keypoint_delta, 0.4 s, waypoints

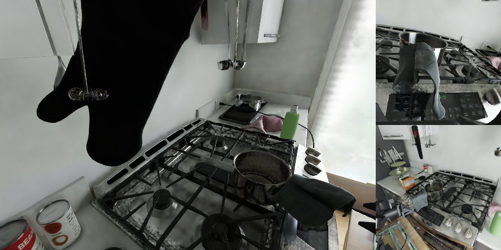R 446 405 286, -65 15 75, 71 -25 66, 57. Camera 508, -1 43 90, 100 2 0

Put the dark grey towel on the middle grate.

R484506517497502498504499504
